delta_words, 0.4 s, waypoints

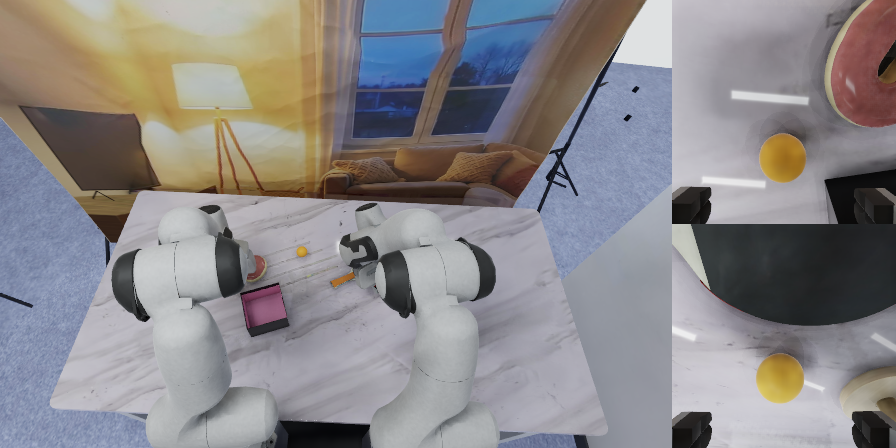R 199 1147 556, 30 82 -48, 85 0 53, 78. L -326 1141 556, 4 95 -31, 99 0 12, 78. Camera 1217, 2 82 57, 100 -2 0

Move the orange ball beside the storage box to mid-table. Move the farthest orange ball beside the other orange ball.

R right 7 down 47 near 13 tipaway 0 L down 52 near 6 tipaway 0
